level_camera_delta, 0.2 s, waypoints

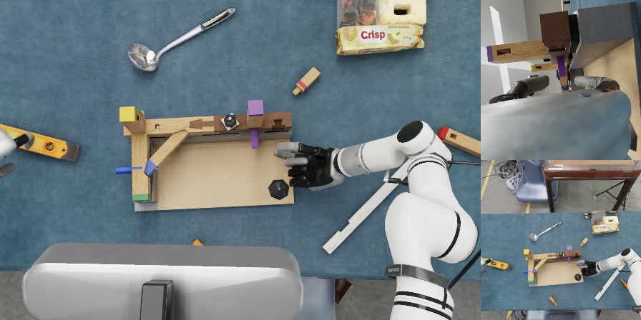R 81 1048 183, -93 0 38, -4 99 -10, 37, tips 3 96 120, -9 129 148, -17 78 93, -35 75 87, -51 83 81. L -408 922 150, 28 96 -1, 65 -18 74, 39, tips -1 87 124, 19 122 151, 18 81 75, 34 84 74, 51 87 68. Camera 1136, 0 99 15, 100 0 0

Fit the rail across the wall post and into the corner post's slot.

R518490488472543518507t500500500i500500500m500500500r500500500l500500500 L501500500500500500504t500501499i500499500m500500500r500500500l500500500
